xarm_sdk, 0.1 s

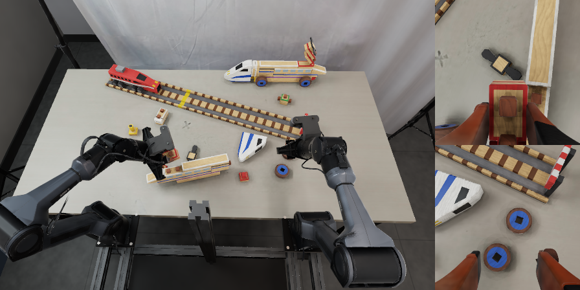R 228 -276 171, 50 5 -87, 11 -99 0, 51. L 199 135 160, 36 -39 -85, -91 -36 -22, 31. Camera -192 -49 903, 50 3 -86, 3 -100 -2
right.set_servo_cartesian([227.7, -276.0, 171.4, 179.8, -30.1, 6.6])
right.set_gripper_position(432)
left.set_servo_cartesian([198.8, 135.0, 159.9, -165.3, -28.6, -75.7])
left.set_gripper_position(261)

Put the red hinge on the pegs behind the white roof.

right.set_servo_cartesian([227.7, -276.0, 171.4, 179.8, -30.1, 6.7])
right.set_gripper_position(435)
left.set_servo_cartesian([183.4, 135.0, 159.1, -163.2, -30.1, -79.5])
left.set_gripper_position(145)
